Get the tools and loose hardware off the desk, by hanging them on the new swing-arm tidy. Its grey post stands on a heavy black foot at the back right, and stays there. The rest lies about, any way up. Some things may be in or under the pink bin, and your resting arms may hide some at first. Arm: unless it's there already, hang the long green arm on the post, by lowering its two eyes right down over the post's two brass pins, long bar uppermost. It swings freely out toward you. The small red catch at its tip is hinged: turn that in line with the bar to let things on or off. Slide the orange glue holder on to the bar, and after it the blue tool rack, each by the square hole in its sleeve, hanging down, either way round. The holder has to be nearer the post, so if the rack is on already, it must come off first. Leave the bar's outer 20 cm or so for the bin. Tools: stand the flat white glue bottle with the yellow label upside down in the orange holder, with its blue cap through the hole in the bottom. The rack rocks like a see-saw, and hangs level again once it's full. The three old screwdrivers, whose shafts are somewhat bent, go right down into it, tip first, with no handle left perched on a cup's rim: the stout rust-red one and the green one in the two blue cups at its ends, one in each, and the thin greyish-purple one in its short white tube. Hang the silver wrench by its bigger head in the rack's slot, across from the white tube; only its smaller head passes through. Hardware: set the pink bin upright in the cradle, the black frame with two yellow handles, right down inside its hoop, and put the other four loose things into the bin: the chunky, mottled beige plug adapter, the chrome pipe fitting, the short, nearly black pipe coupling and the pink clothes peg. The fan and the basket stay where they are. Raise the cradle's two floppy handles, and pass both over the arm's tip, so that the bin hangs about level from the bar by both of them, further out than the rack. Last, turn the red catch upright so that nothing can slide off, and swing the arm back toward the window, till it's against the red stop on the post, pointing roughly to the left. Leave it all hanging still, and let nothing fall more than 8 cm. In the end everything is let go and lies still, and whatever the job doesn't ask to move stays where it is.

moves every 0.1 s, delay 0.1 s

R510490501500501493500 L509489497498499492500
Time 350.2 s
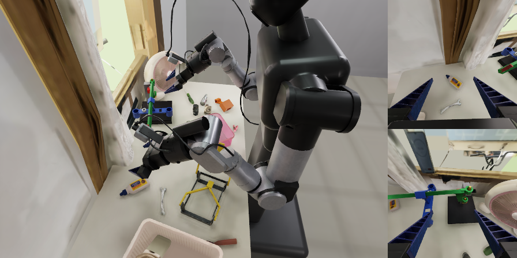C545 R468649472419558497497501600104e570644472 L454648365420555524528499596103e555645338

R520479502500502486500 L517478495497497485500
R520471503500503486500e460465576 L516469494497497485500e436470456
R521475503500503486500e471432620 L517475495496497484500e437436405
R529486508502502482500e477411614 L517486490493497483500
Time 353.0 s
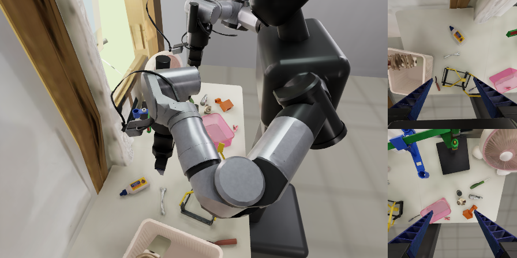C545 R502639476485599502512500599104e549582521 L479639357485599502517500599096e516584303

L490499524498517498471
L489499524498518499480e483489519
L489500523499518499471e485484518
L489499522498517499479
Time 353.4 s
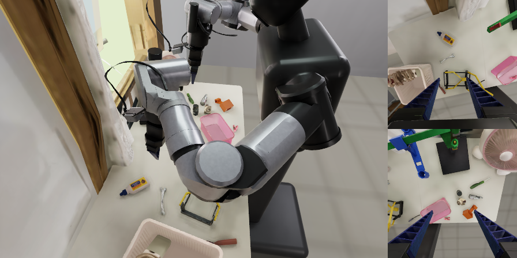C545 R502639476485599502512500599104e549582521 L475639367488599504543502590059e510583311

L490499524498518498470
L489499523498518499479
L489500522499517499471e488487522
L490500523498517498480e489483523
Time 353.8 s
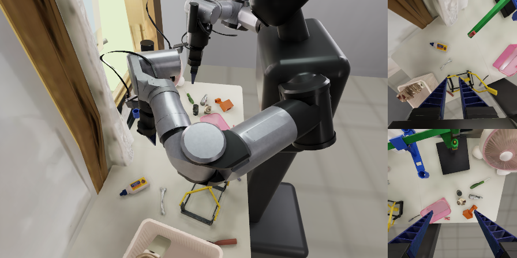C545 R502639476485599502512500599104e549582521 L472639376491599505563502578025e505582320

L488499522498517499479
L489499524499518499488
L489499523498517499500
L490499523498517498500e492487529
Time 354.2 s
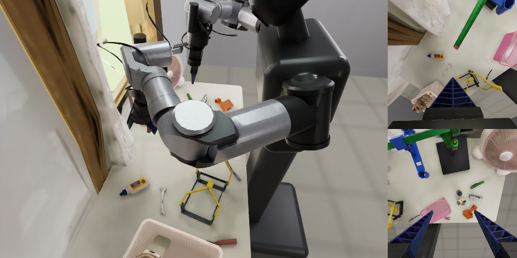C545 R502639476485599502512500599104e549582521 L467638387494600504583502555000e500577332

L490499523498518498500e494485529
L487499522498517499500
L490500522499515499500
L492500518499512499500
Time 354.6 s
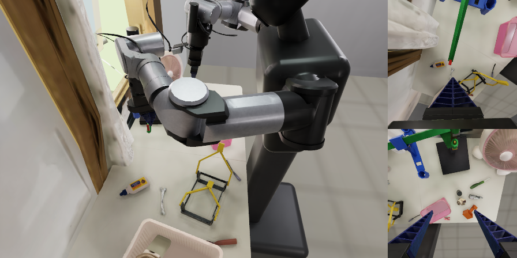C545 R502639476485599502512500599104e549582521 L463638396497600503594501534000e498574342

L493499514499510499500
L496500507499506500500e500489511
L497500505499505500500e501488509
L495499504498506500500
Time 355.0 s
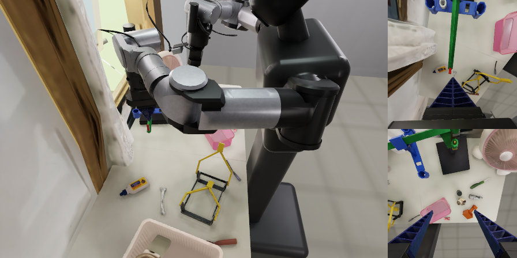C545 R502639476485599502512500599104e549582521 L461638401499600503598500522000e498572350

L497500508499505500500
L498500506500504500500
L498500505500504500500
L497500506499504500500
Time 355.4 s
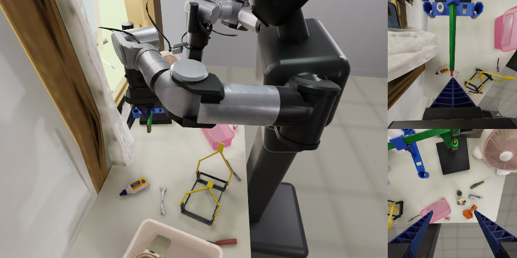C545 R502639476485599502512500599104e549582521 L459638403499600502599500514000e498570354

L498500507499505499500e502493513
L498500504499503499500e502492508
L497499500
hold
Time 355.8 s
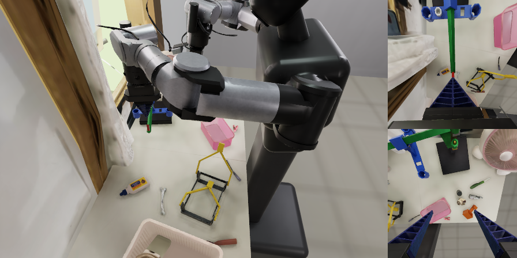C545 R502639476485599502512500599104e549582521 L459638405500600501600500510000e499569357

hold
hold
L500513501
L500525501
L502525494
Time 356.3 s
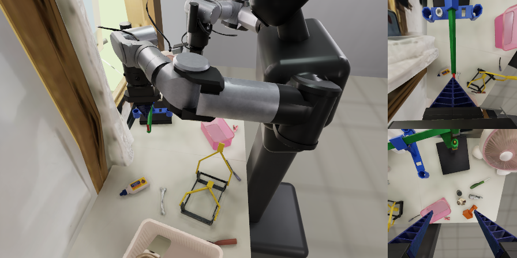C545 R502639476485599502512500599104e549582521 L458641406500600501600500510000e499570357

Re504482503 L503517490
R507512504497503494500e507483504 L501509485
R514524511495506487500 L502505483
R517529513494508484492 L502505483
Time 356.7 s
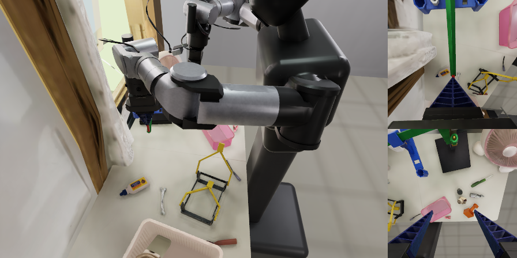C545 R505643477493600498516503599104e551579522 L459647400500600501600500510000e498573352

R517528512494509485492 L502507484
R518527511493509486491e506503503 L502511488
R519526512493510486495e507502503 L502515491
R519526516495511487493 L502510495
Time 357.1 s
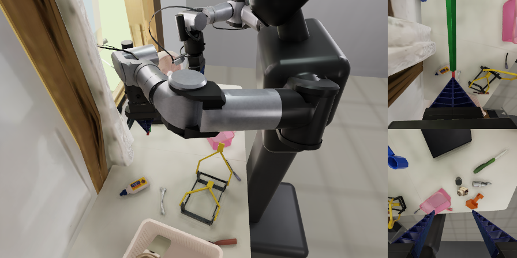C545 R511653481511599489528508596093e553581523 L459650396500600501600500510000e498573347

R519526514494510487495 L501504497
R520525513494511488493 L500488498
R521524514494512489495 L500474498
R521524515495512490500 L499469504501501502500
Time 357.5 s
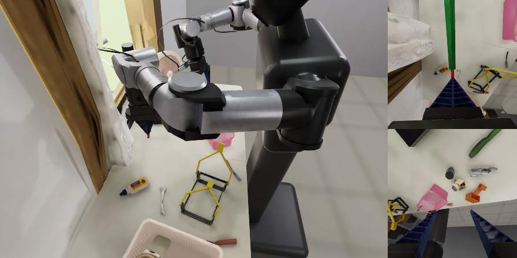C545 R520664487527593476546510588084e557585524 L460646395500600501600499510000e498573345

R521523517496512490500 L500474507502501504500
R521522516496511491500 L502488517505502509514
R521522516496512491500 L502498527507504514506
R522521517497512492500 L505504531507506515506
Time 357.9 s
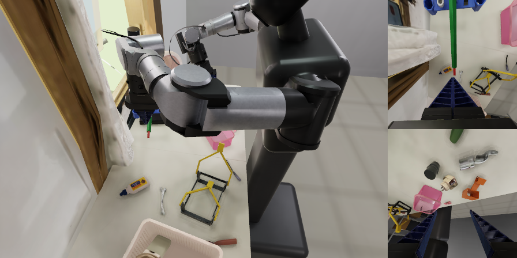C545 R527672493533588466560508580084e560589524 L459640400490599506599510509005e499568343

R522520518498512493500 L506505530507505515500
R522519519499512494500 L506505529507505515513
R522518519499512494500 L506505530507506515511
R523517520499511494500 L506505530507505515516
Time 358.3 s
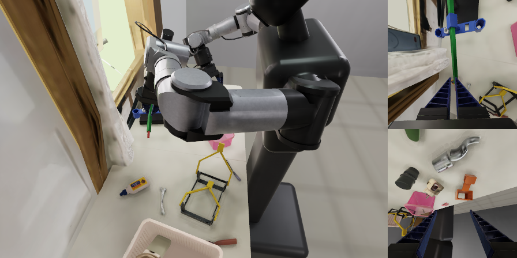C545 R537681502534583457575504566084e564592525 L460641415465591520594535505017e499570341

R523517520500511494500 L507506530507505514511
R515510511500506496500 L508506531507505514514e497518508
R506503503 L507506531507505515510e497522510
L507505518504504507505
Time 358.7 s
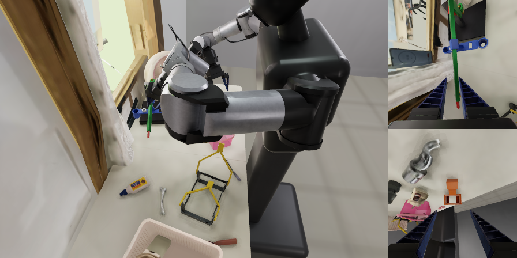C545 R543685507534582454581500559084e566594525 L461642428446578533583555505036e498574343

L506505514503503506500
Re499495501 L501502518505502510500
Re499495501 L507506519504503508500
L504504509501502504500
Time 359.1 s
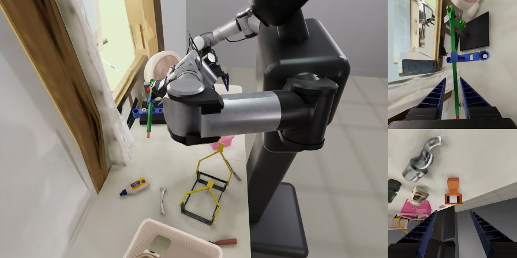C545 R543685507534581453581500559084e566594525 L462643435439569539577564506036e498579346

L503503507501501504500
L501501509502501505500
L504504510502502504500
L502502507502501503500
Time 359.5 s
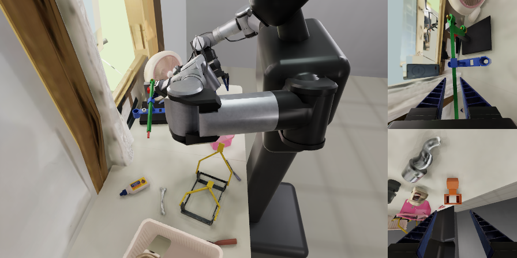C545 R543685507534581453581500559084e566593525 L462643438436565541573568506036e498581349

L503503506501501503500
L502502506501501503500
L503503506501501502500
L502501505502500503500
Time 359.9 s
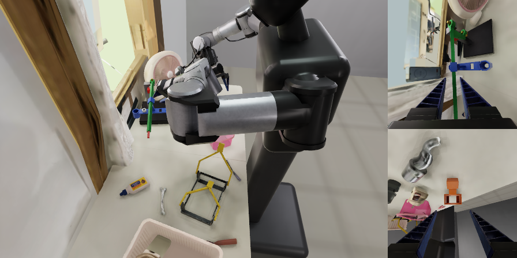C545 R543685507534581453581500559084e566593525 L463643441434560544570572507036e498583351

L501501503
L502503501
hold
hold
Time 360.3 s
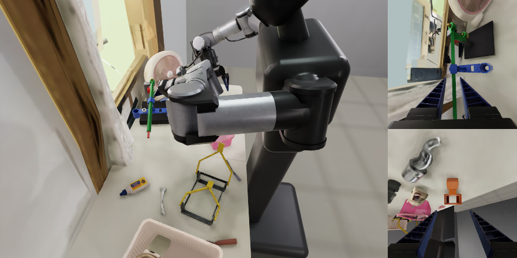C545 R543685507534581453581500559084e566594525 L463644442432559545568573508036e498585352

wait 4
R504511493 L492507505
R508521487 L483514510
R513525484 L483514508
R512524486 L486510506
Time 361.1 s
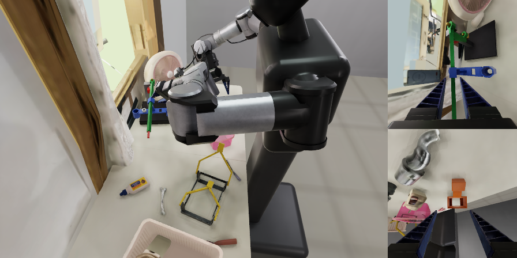C545 R545692503534582453581500559084e567596524 L459648445432559544568573508036e498587354

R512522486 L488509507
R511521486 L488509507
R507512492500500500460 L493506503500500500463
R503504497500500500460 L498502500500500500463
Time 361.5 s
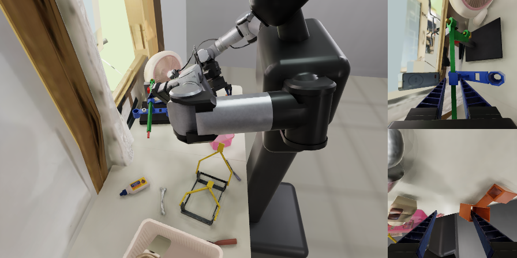C545 R548699499534582453581500559077e568600523 L455651447432559545568573508029e499589356

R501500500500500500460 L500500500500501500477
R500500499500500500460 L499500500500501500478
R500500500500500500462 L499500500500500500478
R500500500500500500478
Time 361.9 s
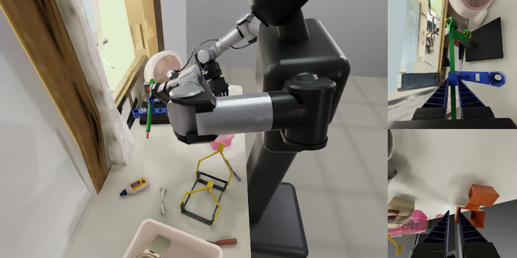C545 R549699498534582453581500559013e568600523 L455651447433559545568573507022e499589356

hold
hold
hold
R500486499 L501499491
R500472499 L502499482
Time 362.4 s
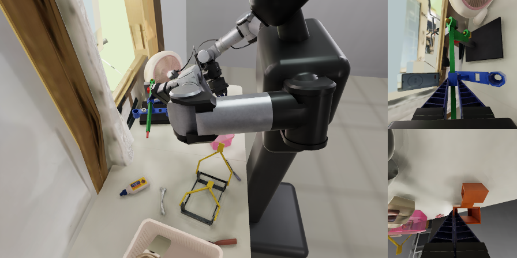C545 R549698498534582453581500559004e569599524 L455651447433559545568573508022e499589355

R493471490500497506497 L502499472
R488477481500494510497 L504499468
R486480474499493511497 L504500466e503503464
R484482473500494511497 L505500466e505504464
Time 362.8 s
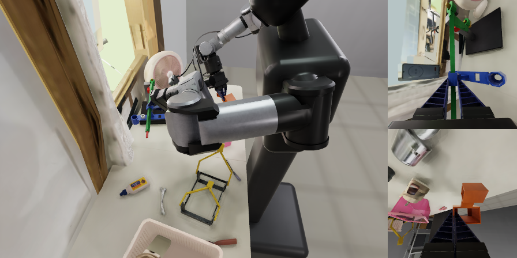C545 R544687492526586456577509564004e572588527 L455651433432559544568573507022e499588343

R484484473501494510497 L505500466
R485485472501493510497 L505500465
R484486471501493510497e501496500 L506500466
R483486471501494509497e499500500 L505500466
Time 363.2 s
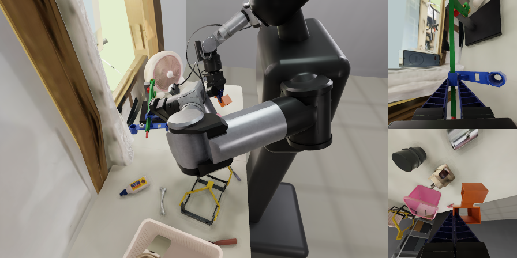C545 R537681482517590460569518570004e572583528 L457651418432559544568573508022e502587328

R483487470501494509497 L505500466
R483488470501494509497 L505500466
R483489469501494508497 L506500466e519497466
R483489469501494508497 L505500466e521497466
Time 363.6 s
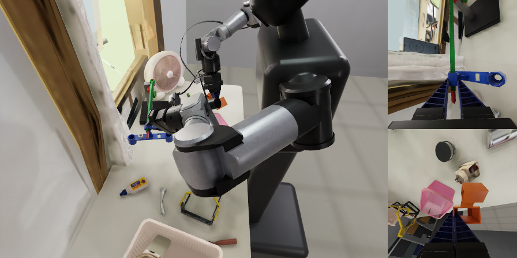C545 R531677472510592463562523575004e571583527 L458652405432559544568573508022e507585316

R483490469501494508497 L505499466
R484491469502494508497 L505499465
R485491469502494507497 L503500466
R485491469502494507497 L501501466
